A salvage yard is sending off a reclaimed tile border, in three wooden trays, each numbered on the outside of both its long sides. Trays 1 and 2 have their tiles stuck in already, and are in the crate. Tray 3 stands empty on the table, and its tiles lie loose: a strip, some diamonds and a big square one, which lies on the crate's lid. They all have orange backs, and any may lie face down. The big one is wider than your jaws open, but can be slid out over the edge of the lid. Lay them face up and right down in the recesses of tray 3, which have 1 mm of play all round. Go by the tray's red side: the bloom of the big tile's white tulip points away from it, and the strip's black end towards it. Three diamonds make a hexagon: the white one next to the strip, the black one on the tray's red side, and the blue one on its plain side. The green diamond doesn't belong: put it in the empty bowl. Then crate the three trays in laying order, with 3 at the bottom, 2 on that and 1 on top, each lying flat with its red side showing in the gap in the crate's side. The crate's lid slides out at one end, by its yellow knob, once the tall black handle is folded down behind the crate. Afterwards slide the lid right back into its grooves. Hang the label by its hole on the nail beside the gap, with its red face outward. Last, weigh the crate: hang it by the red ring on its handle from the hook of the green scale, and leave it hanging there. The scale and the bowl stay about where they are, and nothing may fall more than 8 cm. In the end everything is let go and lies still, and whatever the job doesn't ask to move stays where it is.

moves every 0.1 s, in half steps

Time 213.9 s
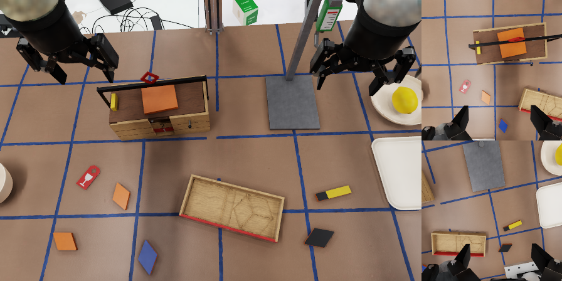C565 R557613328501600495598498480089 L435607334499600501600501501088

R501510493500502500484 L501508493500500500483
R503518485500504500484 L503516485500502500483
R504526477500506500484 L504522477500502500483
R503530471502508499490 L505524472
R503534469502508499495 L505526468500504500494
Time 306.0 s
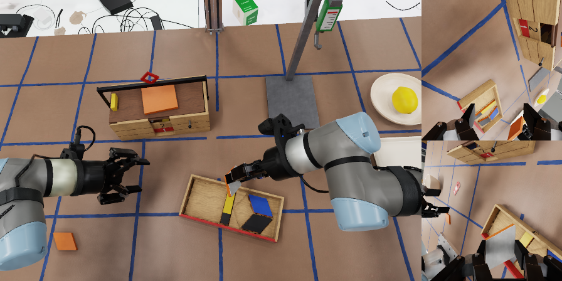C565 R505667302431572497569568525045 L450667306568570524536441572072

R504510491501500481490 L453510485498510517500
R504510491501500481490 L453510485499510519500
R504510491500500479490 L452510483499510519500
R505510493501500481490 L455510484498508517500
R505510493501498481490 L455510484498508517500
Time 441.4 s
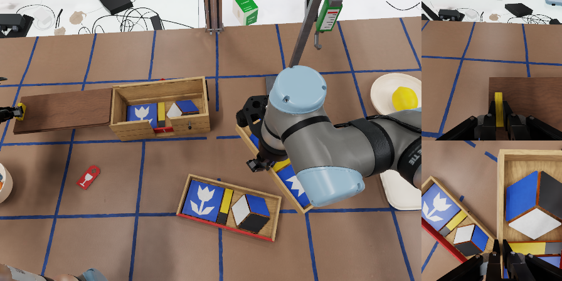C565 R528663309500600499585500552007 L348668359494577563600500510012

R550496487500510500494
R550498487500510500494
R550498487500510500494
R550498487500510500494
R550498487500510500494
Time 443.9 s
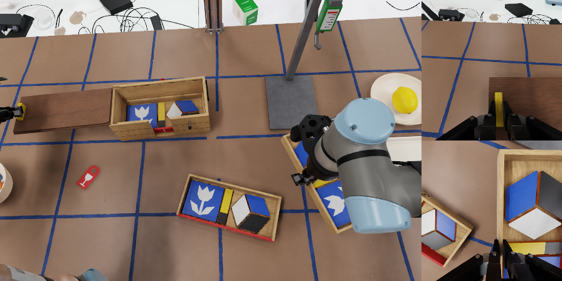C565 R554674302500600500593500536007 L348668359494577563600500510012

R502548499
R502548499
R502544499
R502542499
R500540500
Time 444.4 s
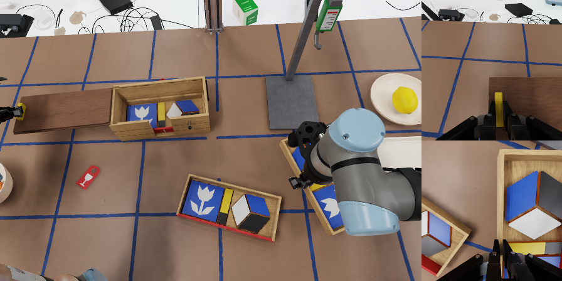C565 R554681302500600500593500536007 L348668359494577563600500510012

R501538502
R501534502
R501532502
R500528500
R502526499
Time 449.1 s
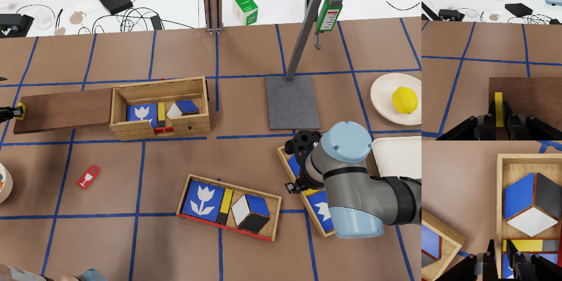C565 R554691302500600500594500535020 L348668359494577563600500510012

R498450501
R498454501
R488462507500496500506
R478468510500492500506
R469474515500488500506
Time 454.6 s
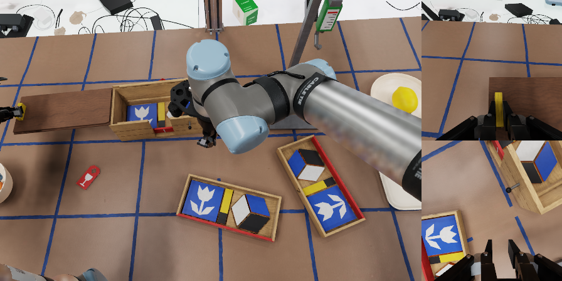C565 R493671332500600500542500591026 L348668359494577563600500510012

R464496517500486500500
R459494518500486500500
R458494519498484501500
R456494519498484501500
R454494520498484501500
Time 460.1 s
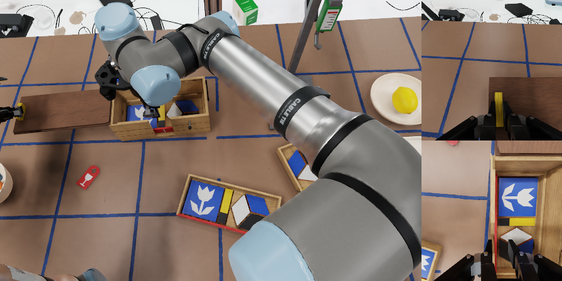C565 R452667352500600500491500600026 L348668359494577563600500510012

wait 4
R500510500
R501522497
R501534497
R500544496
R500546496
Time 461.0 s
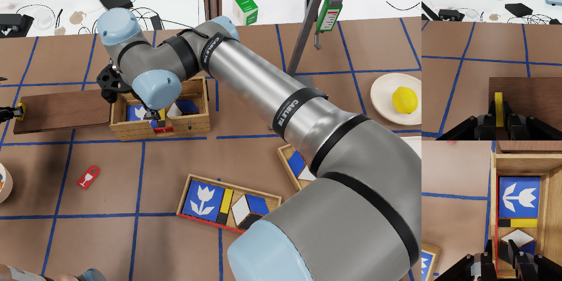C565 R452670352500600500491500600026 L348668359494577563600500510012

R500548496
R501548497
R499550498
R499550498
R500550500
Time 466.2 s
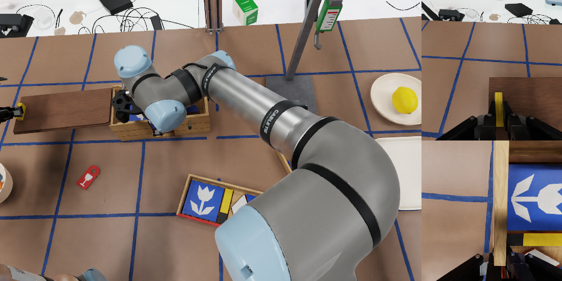C565 R453692351501600499491501600007 L348668359494577563600500510012

R499450503
R499448503
R499446503
R499444503
R498442501
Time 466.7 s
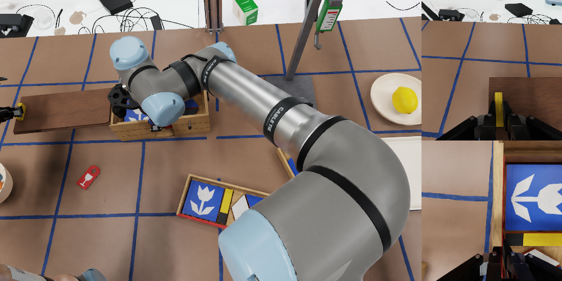C565 R453686351501600499491501600007 L348668359494577563600500510012

R498442501
R498440501
R498452501
R498452501
R498450501
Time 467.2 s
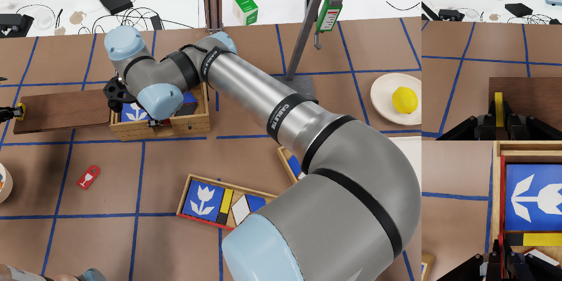C565 R453679351501600499491501600007 L348668359494577563600500510012

R498448501
R498444501
R498442501
R498442501
R498446501
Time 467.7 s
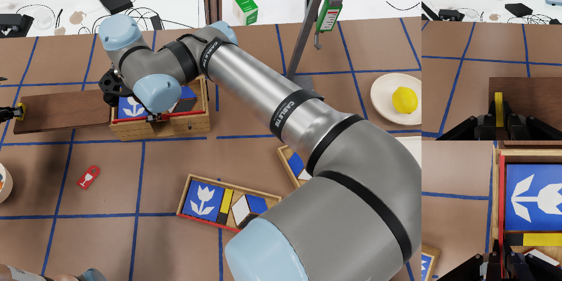C565 R452672351501600499491501600007 L348668359494577563600500510012

R497448495501498502494
R495448491501496502494
R492448486501494502494
R490448482501492502494
R489446479501490502494
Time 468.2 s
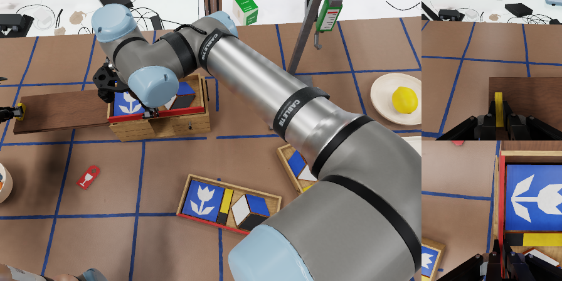C565 R452666350500600499489501599007 L348668359494577563600500510012

R489446479503490501494
R489452481503490501494
R488458474502490499494
R488464470500488500494
R487468464500486500494
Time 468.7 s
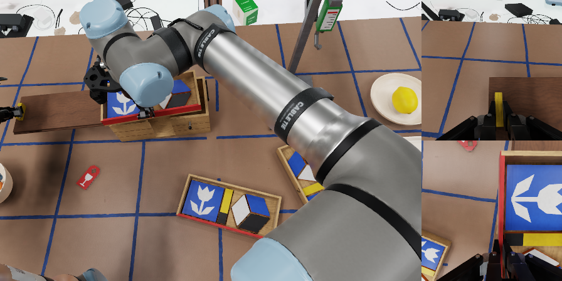C565 R450660347500600499483501599007 L348668359494577563600500510012

R485470460500486500494
R486474458501484502494
R487476455501484502494
R487476455501484502494
R486476458501486502494
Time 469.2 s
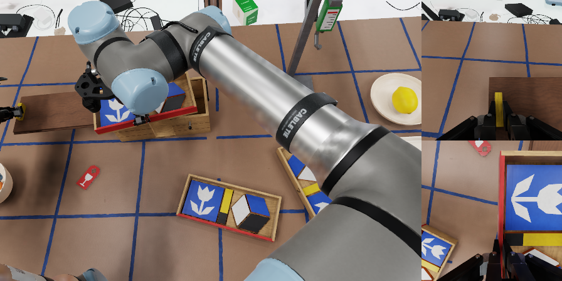C565 R448657340500600499476501597007 L348668359494577563600500510012

R485480456500486500494
R487484455500488500494
R488488452500488500494
R489490451500488500494
R489490451501488502494
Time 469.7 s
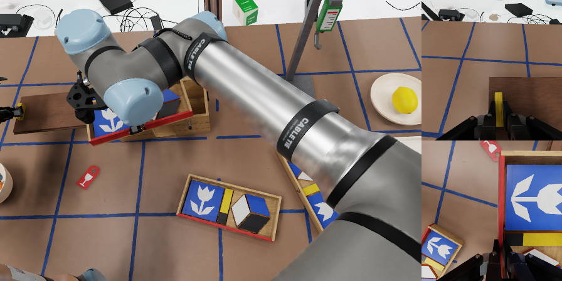C565 R447656334501600499470501595007 L348668359494577563600500510012

R488490452501486502494
R488492452501486502494
R487492450501486502494
R488494449501488502494
R488496449501488502494
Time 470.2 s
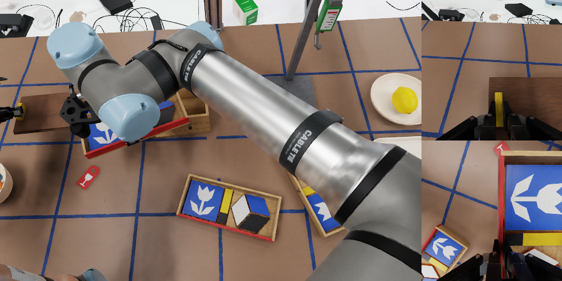C565 R445655326500600499463501593007 L348668359494577563600500510012

R489498451500490500494
R489500451502490499494
R489500451502490499494
R489500451503490501494
R491500450501490502494
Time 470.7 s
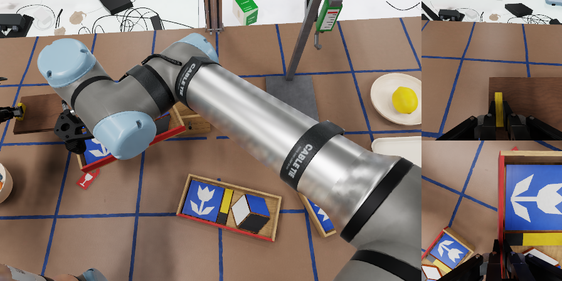C565 R443656319501600499458501591007 L348668359494577563600500510012

R492500452501490502494
R492502452501490502494
R492504452500490500494
R492504452500490500494
R491506450500490500494
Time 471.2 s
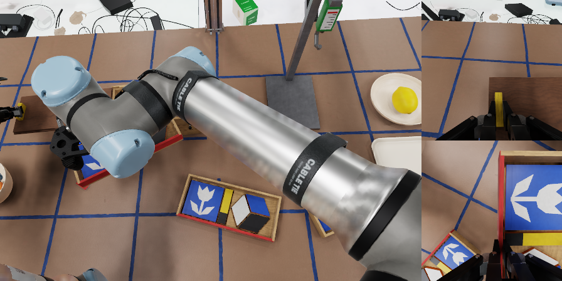C565 R442657312501600499454501589007 L348668359494577563600500510012

R492506452501490502494
R492506452501492502494
R492506452501492502494
R490506453501492502494
R490508453500492500494
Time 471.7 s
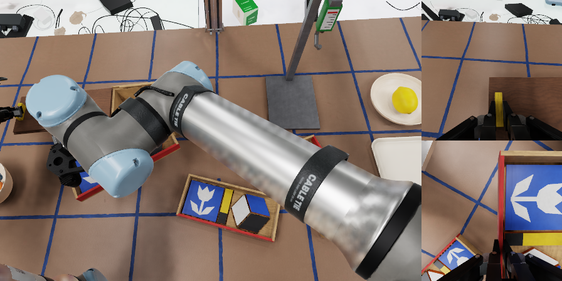C565 R441659305500600500450501586007 L348668359494577563600500510012

R490510453500492500494
R491512455500492500494
R493512454501492502494
R493512454501492502494
R493512454501492502494
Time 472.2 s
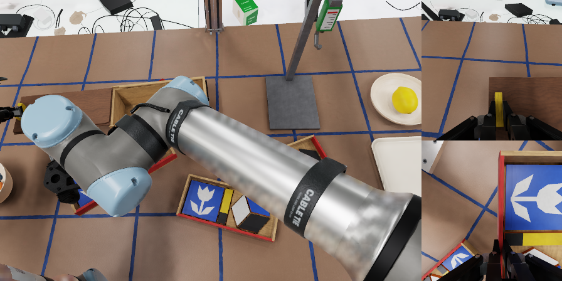C565 R440661298501600499446501584007 L348668359494577563600500510012

R493514454501492502494
R492510461501492502494
R494518469
R496526477
R498532483
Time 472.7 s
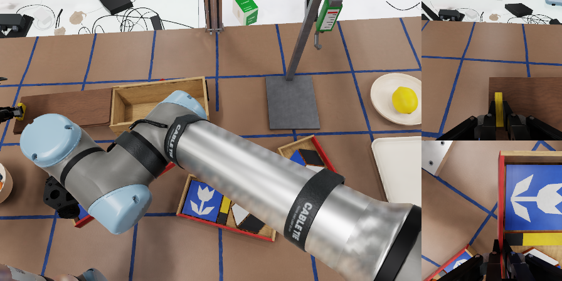C565 R439664293500600500443500582007 L348668359494577563600500510012

R497538486
R498544488
R498548488500498500494
R499538489
R498538492
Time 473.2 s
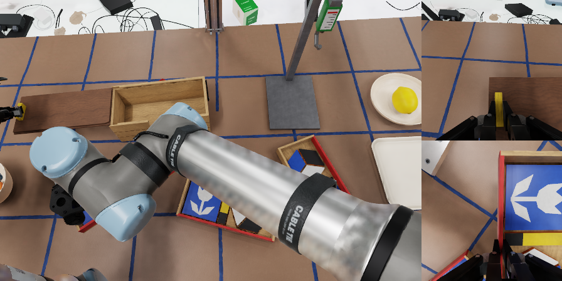C565 R439671291500600500443500582007 L348668359494577563600500510012

R499540494
R498542496
R499546498
R500548500
R500550500
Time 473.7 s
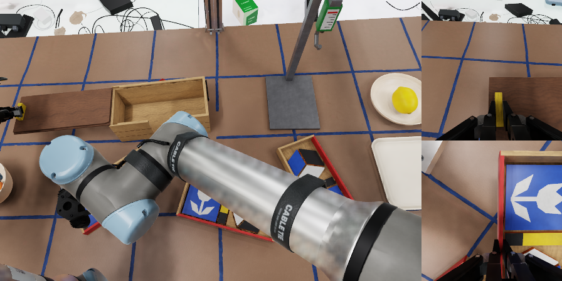C565 R439677290500600500442500582007 L348668359494577563600500510012

R500544500
R500542500
R500540500
R500538500
R500536500
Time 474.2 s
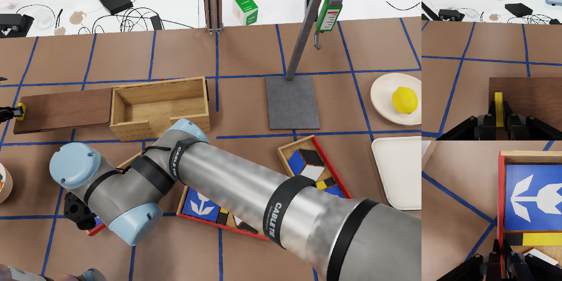C565 R439683290500600500442500582007 L348668359494577563600500510012

R500534500
R500530500
R500528500
R500524500
R500522500
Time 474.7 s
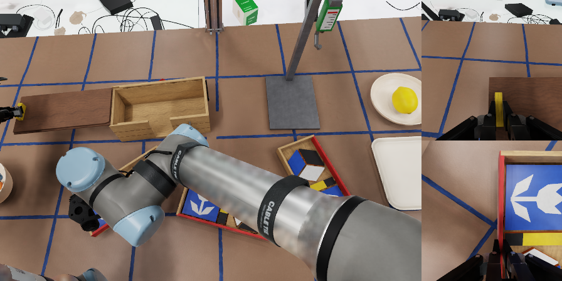C565 R439688290500600500442500582007 L348668359494577563600500510012

R500520500
R501518502
R501516502
R501512502
R501510502
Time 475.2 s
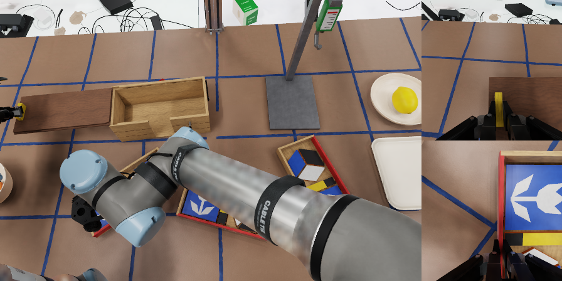C565 R439691290500600500442500582007 L348668359494577563600500510012

R501510502
R501510502
R501510502
R501510502
R501508502
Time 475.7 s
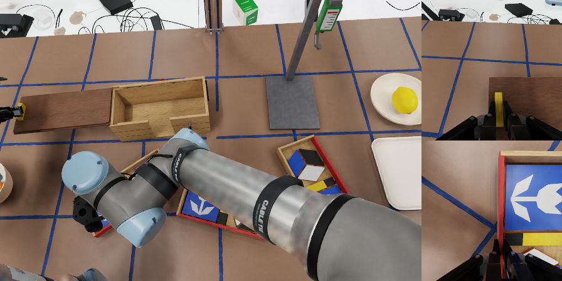C565 R439692290500600500442500582007 L348668359494577563600500510012

R501508502
R501508502
R500508500
R501508502
R501508502
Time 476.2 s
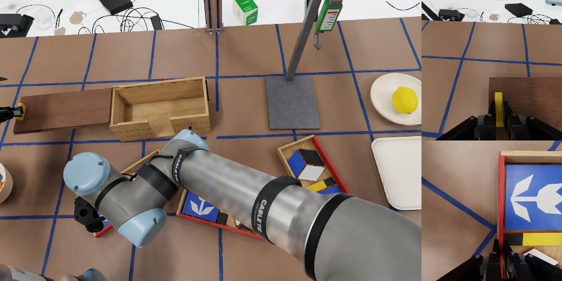C565 R439693290500600500442500582007 L348668359494577563600500510012

R501508502
R501508502
R501506502
R501504502
R499502503
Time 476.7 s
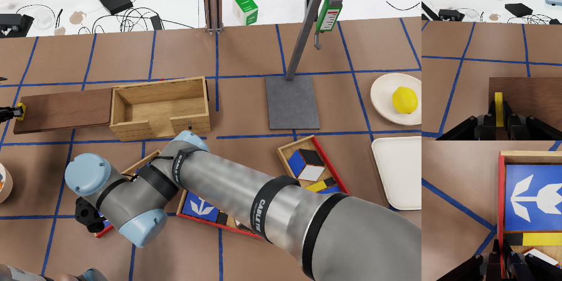C565 R439695290500600500442500582007 L348668359494577563600500510012

R499502503
hold
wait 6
R501500497500500500514
R501500497500500500514
R501488497500500500514
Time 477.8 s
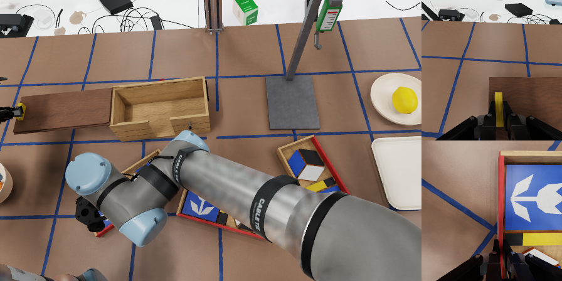C565 R439695290500600500442500582007 L348668359494577563600500510012

R501476497500500500514
R501464497500500500506
R499454498
R499448498
R499446498
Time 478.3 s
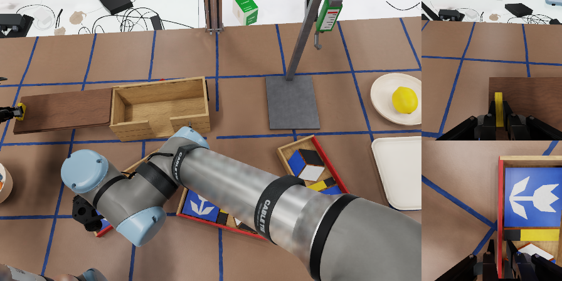C565 R439690290500600500442500582021 L348668359494577563600500510012

R499454498
R510462497500504500508
R521468493500510500508
R532474492500514500508
R540478490500516500508
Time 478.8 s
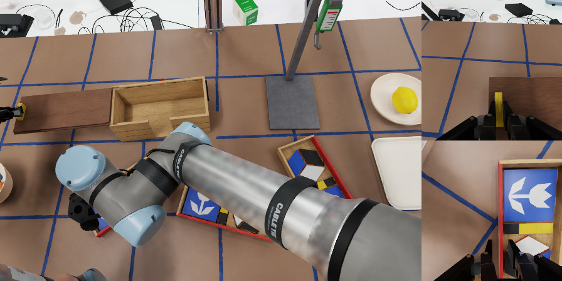C565 R440685290500600500444500583026 L348668359494577563600500510012

R544480489500518500500
R539482492500516500500
R541486491500516500500
R543490490500518500500
R544492489500518500500
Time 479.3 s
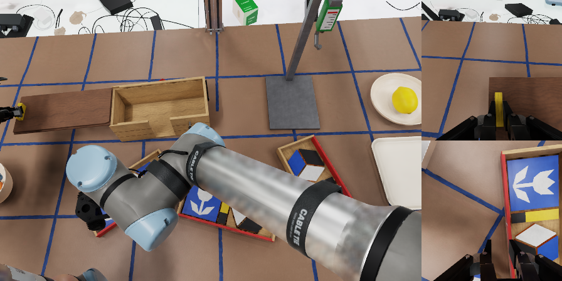C565 R447682288500600500452500588028 L348668359494577563600500510012

R547494490500520500500
R549494489500520500500
R549494489500520500500
R544494489500518500500
R544494489500520500500
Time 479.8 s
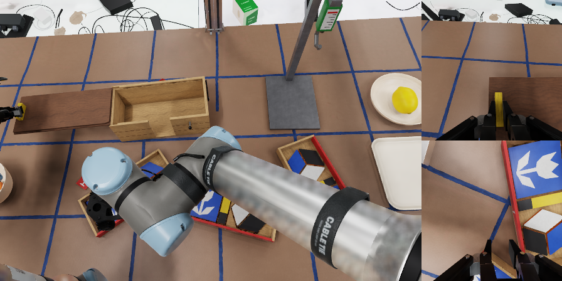C565 R454682287500600500461500592028 L348668359494577563600500510012

R544494489500520500500
R547494490500520500500
R549496489500520500500
R549496489500520500500
R549496489500520500500
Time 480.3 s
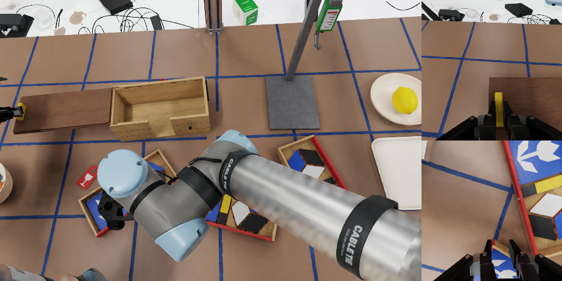C565 R460681285500600499470501595028 L348668359494577563600500510012

R544496489500518500500
R544494489500520500500
R546494488500520500500
R547494490500520500500
R549494489500520500500
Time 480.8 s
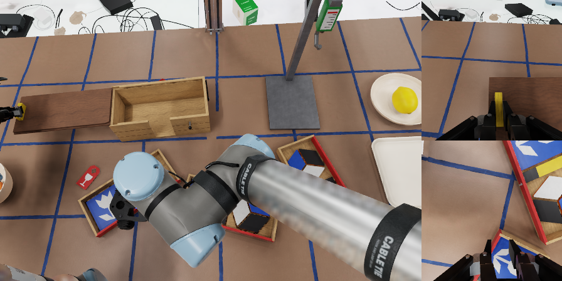C565 R467681284500600499479501598028 L348668359494577563600500510012

R549496489500520500500
R549496489500520500500
R544496489500518500500
R544496489500518500500
R546496488500520500500
